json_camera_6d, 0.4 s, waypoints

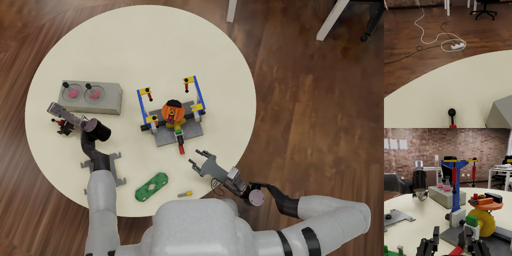R 14 108 1074, -82 -57 9, 57 -78 27, 37. L -553 -20 1249, -80 -12 59, 36 -88 31, 11. Camera 1176, -2 -33 -94
{"right": {"position": [0.014, 0.108, 1.074], "rotation": [0.088, -0.269, -0.959, 0.571, -0.775, 0.270], "gripper": 0.037}, "left": {"position": [-0.553, -0.020, 1.249], "rotation": [-0.483, -0.457, -0.747, 0.358, -0.881, 0.308], "gripper": 0.011}}

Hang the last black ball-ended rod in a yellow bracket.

{"right": {"position": [0.014, 0.108, 1.074], "rotation": [0.087, -0.269, -0.959, 0.572, -0.775, 0.269], "gripper": 0.037}, "left": {"position": [-0.553, -0.023, 1.238], "rotation": [-0.482, -0.459, -0.747, 0.359, -0.881, 0.309], "gripper": 0.000}}
